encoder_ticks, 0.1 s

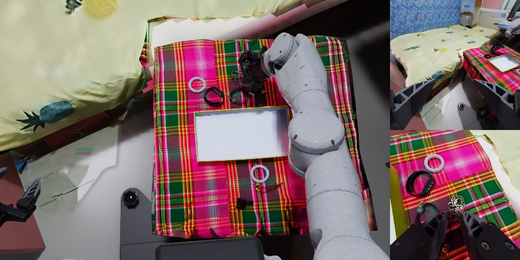R joints -29 -80 -6 -9 38 0 53, 559 -177 31, 18 37 -91, 93 -36 3, 22. L joints 133 -73 -149 -120 -13 28 -69, 256 403 261, 75 -33 -57, -38 -92 3, 79. Camera 86 14 1169, 27 -2 -96, -8 -100 0
1713,1139,1984,1951,2479,2051,2648,22,3557,1220,356,681,1897,2370,1262,79

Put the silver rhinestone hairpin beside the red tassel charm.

1711,1140,1987,1950,2478,2054,2646,0,3557,1220,356,681,1897,2370,1262,79
